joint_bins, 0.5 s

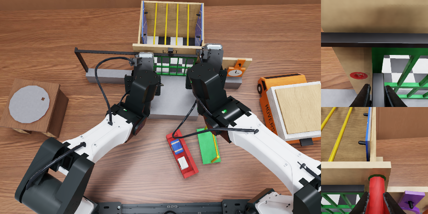R joints 33 85 53 0 32 19, 408 -97 203, 90 -6 -44, -6 -100 -1, 14. L joints -32 97 48 18 -25 -13, 422 72 135, 88 -6 -47, -6 -100 0, 12. Camera 32 31 893, 33 0 -94, -2 -100 0

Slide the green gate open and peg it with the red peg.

136 114 116 123 135 133 0 151 116 113 135 148 140 28
